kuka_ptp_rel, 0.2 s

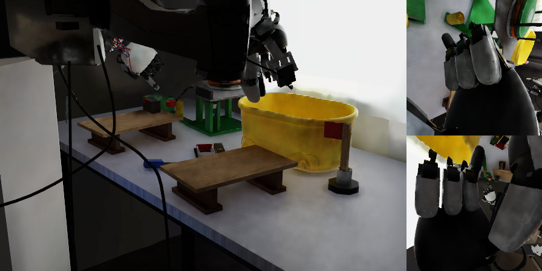R joints 8 -20 23 -11 -29 -65, 315 -179 212, -16 31 -94, -88 -48 -1, 40, tips 33 107 75, 35 42 81, 22 77 10, 38 76 -3, 52 74 -17. L joints 101 -42 87 -153 79 -101, 437 449 128, 20 34 -92, 26 -92 -28, 69, tips 29 -116 77, 31 -21 80, 21 -71 12, 36 -70 -1, 51 -70 -13. Camera -400 -886 438, 60 74 -30, 78 -63 0

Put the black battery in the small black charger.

R: GRIP(45.5)
L: PTP_REL {A1 -1.76, A2 0.60, A3 -2.06, A4 1.52, A5 2.35, A6 3.61}
L: GRIP(76.2)
